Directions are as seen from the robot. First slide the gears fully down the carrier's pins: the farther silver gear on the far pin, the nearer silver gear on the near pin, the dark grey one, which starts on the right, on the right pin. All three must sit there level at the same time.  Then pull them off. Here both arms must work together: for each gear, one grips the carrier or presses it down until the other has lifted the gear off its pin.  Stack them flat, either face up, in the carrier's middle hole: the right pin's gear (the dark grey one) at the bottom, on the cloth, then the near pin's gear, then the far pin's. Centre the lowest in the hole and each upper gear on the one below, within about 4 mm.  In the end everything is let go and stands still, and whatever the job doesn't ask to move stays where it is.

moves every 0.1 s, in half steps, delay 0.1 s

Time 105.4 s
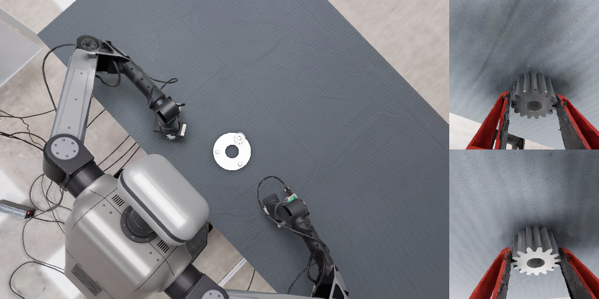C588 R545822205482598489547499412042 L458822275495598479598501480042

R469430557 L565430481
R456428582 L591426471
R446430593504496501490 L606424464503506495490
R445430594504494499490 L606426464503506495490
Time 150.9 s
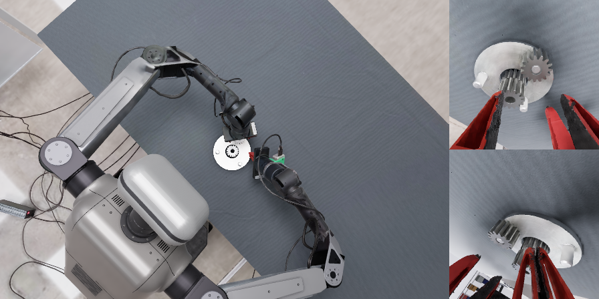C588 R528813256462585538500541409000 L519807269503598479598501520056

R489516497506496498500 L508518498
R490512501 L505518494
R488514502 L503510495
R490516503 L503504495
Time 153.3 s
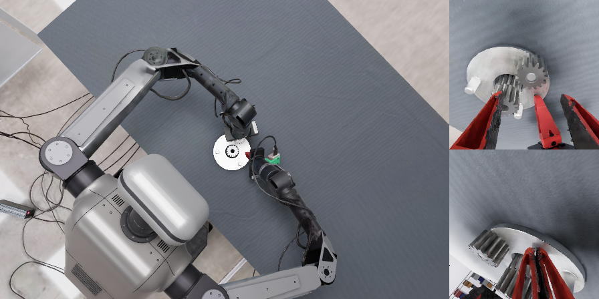C588 R525822256462583541503545411000 L520809270504598480597501523056

R496512499
R496512499
R495512497
R495512497
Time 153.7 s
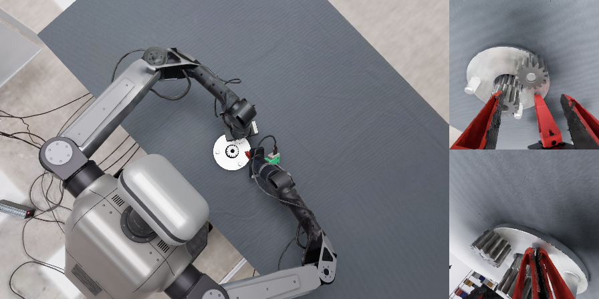C588 R525822257462583542503546411000 L520809270504598480597501523056

R495512497
R495512497
R495512497
R496512495
R496512495
R496512495
R496518495 L498510501
R496524495 L498520501
R498524492 L498526501
R497524490 L498526499
R497524489 L499524498
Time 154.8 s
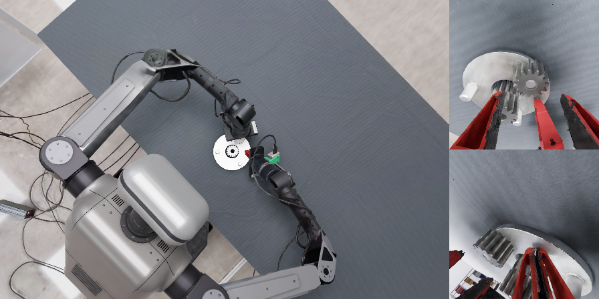C588 R525822258462582543504547412000 L520813271504598480597500523056

R497524490 L499524496
R497524490 L499524496
R497524489 L497524497
R498524488 L497522497500500500493
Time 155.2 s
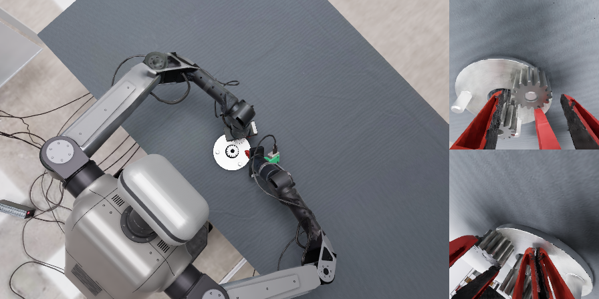C588 R525822258462582543504548412000 L520817271504598480597500523056

R498524488 L497520497498500501493
R498524488 L499512498498500501476
R498524488 L500506500500498500479
R498524488 L502500499500500500488
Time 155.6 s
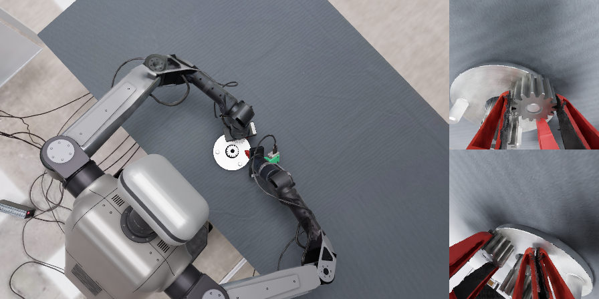C588 R525822258462582543504548412000 L520820271504598479597501523042

R498524488 L502500499500500500488
R497524489 L501500498500500500488
R498524488
R498524488
R498524488 L502490501
R498524488 L503482503
R498524488 L501474504
R498524488 L504466505
R498524488 L504462507
R498524488 L504460507
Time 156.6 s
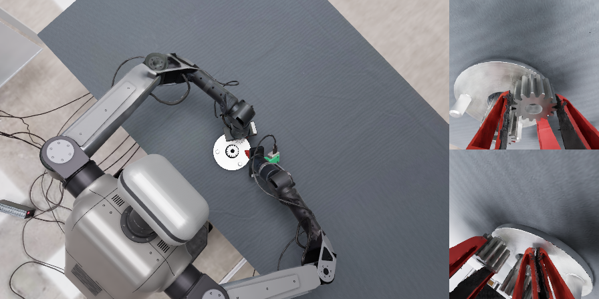C588 R525822258462582543504548412000 L520818271504598480597501523042

R498524488 L504460505
R498524488 L502462506
R498524488 L502462506
R498524488 L499464504
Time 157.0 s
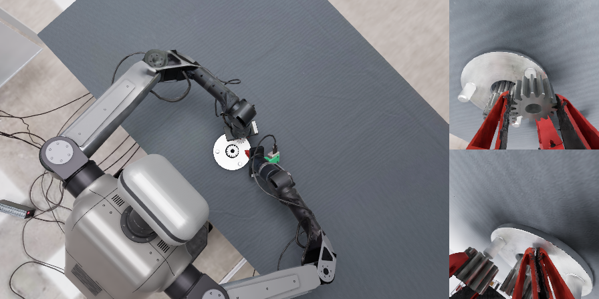C588 R525822258462582543503548412000 L521812271504598480597500523042

R502516485 L496466501
R503506482 L493468496
R507498481 L489472491
R507490481 L484476490
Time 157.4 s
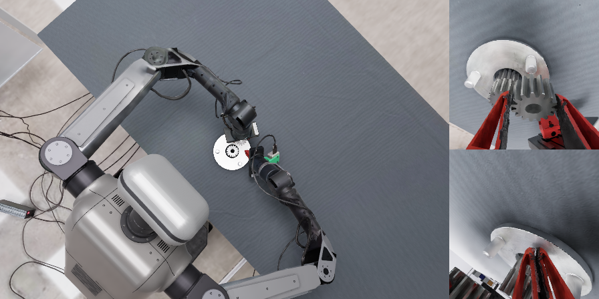C588 R525822258462582542504547412000 L521807269505598479597500523042

R512484486 L481480487
R514480492 L481480487
R513474496 L483480486
R511472497 L484480488
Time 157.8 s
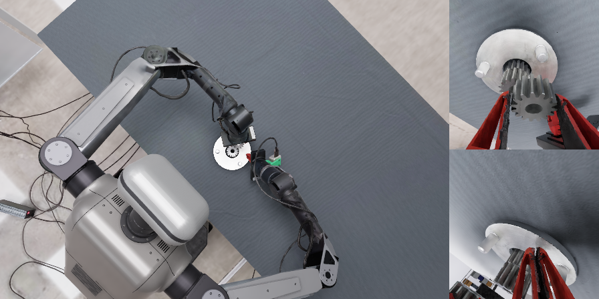C588 R526820255462583540504545411000 L518805265505598479597500523042

R513476494502500499514 L484482488
R515478494502500499506 L482484489
R517478493500500500508 L483490486
R519478494502500499505 L485498486
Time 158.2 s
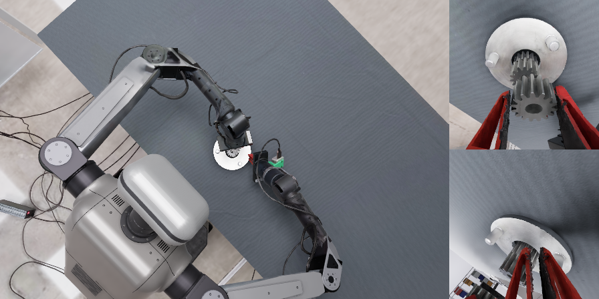C588 R528816253461583540504545411007 L515803261504598479597501523042

R519478494501500498515 L490508488
R519482492499500498511 L493516492
R513486496502500499506 L494514495
R513488496502500499511 L497512497
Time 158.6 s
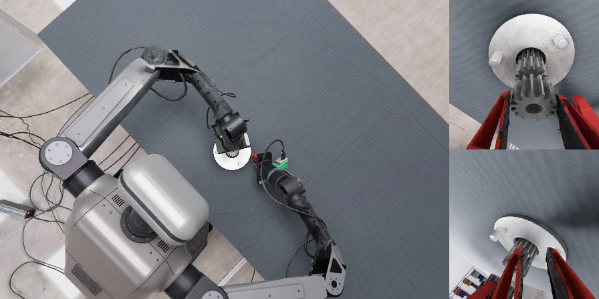C588 R531813252462583540504545411020 L513805260504598479597500523042

R513486494500500500510 L498512501
R513486496500500500506 L499514498
R510488499 L498508499
R510490497502500499510
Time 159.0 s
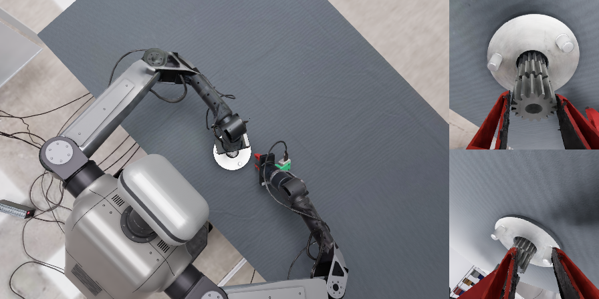C588 R533812251462583540504545411030 L513808259504598479597501524042

R510490497502500499510
R511488497502502499506
R510488497
R510488497500500500510
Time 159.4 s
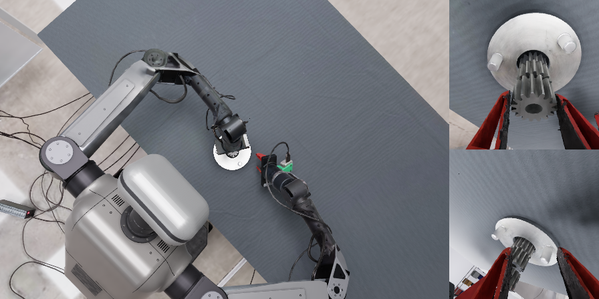C588 R534811250462583540504545411040 L513808259504598479597501524042

R508488498500500500510
R508490500502500499506
R508492500
R508492498
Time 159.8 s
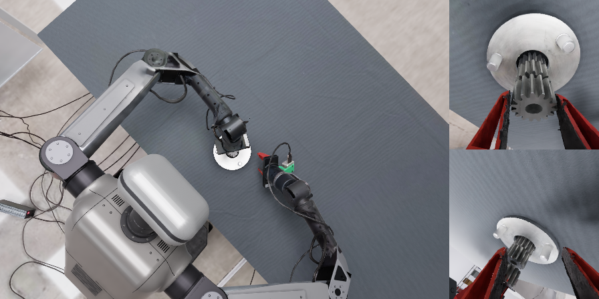C588 R535809249462583540504545411050 L513808259504598479597501524042

R508492500
R508492500
R504492501
R504492501502500499509
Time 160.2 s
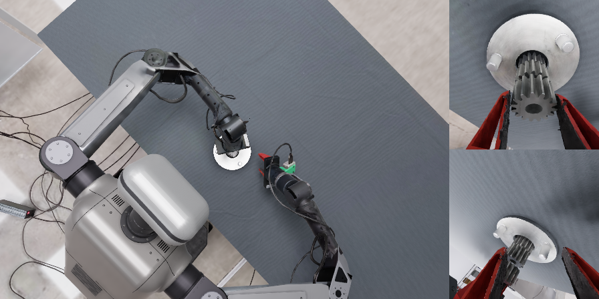C588 R536809249462583540504545411050 L513808259504598479597501524042

R506492500500500500509
R506492498500500500506
R506492500
R506494500
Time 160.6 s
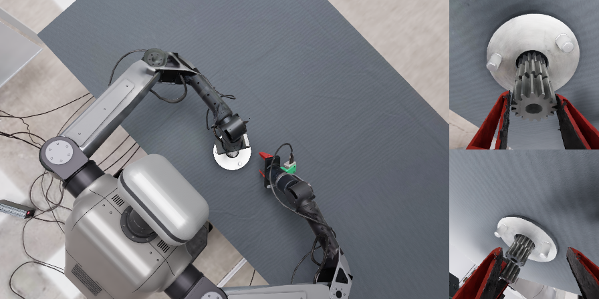C588 R537808249462583540504545411059 L513808259504598479597501524042

R506492500
R506492500
R508492500
R506494500
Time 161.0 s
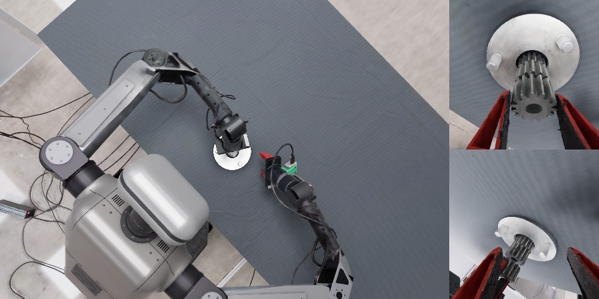C588 R537808249462583540504545411059 L513808259504598479597501524042

R504494501
R502494501
R502496501
hold
hold
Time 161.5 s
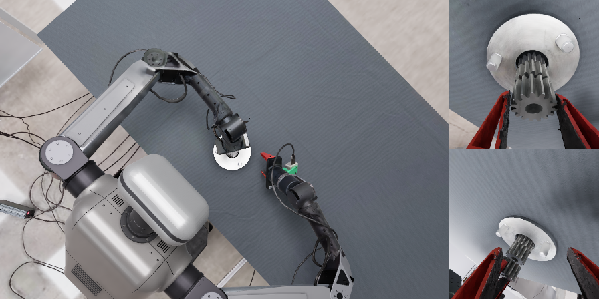C588 R538807248462583540504545411059 L513808259504598479597501524042

hold
L499504498
L499508496
L498512494
L498514494
L498512494
L499510496
L499508496
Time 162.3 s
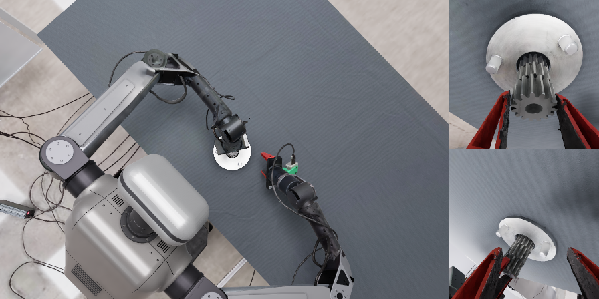C588 R538807248462583540504545411059 L513809259504598479597501524042

L499506496
L499502496500500500514
L499502496500500500506
L499502496500500500511
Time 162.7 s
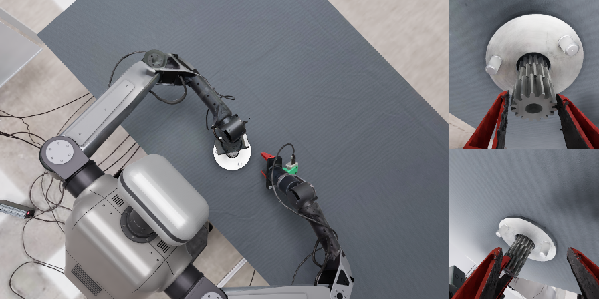C588 R538807248462583540504545411059 L513810259504598479597501523047

L499502496500500500506
L499500498500500500505
hold
hold
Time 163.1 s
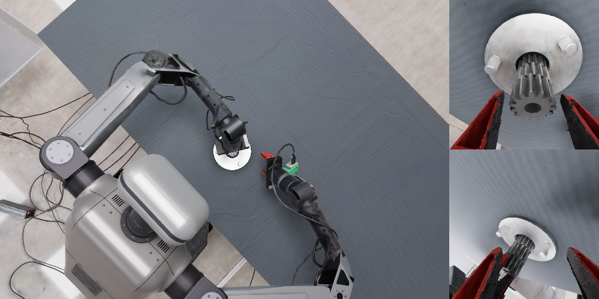C588 R538807248462583540504545411059 L513810259505598480597500523056

hold
L499490502
L498478507
L500460506
L500448506
L501446510500500500514
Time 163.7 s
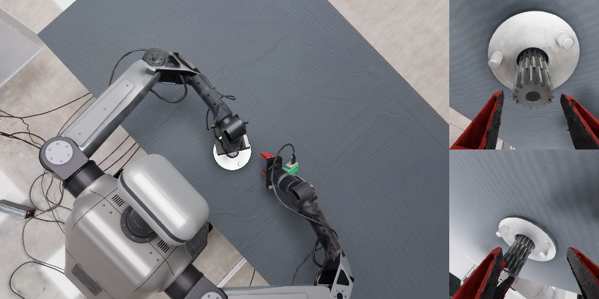C588 R538807248462583540504545411059 L513805259504598479597500523056

L499448517500500500514
L500456521501498498517
L500462521501498498511
L498478513500498500506
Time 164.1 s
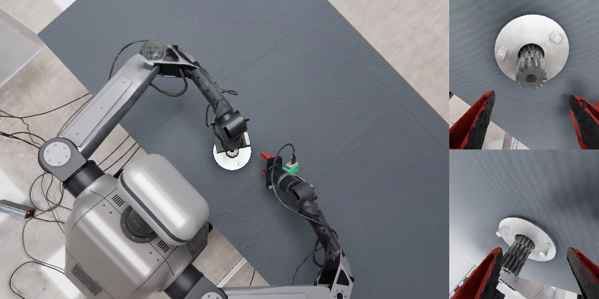C588 R538807248462583540504545411059 L513797261504598480598500522076

L500490508
L499496502
hold
hold
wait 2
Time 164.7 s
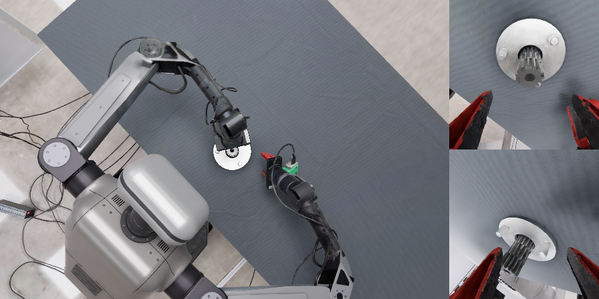C588 R538807248462583540504545411059 L513795262505598480597500522079

hold
hold
hold
hold
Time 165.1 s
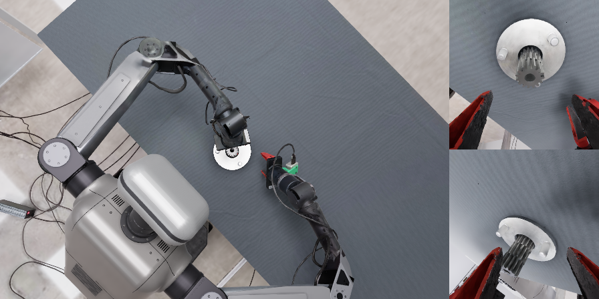C588 R538807248462583540504545411059 L513795262505598480597500523079

hold
hold
hold
hold
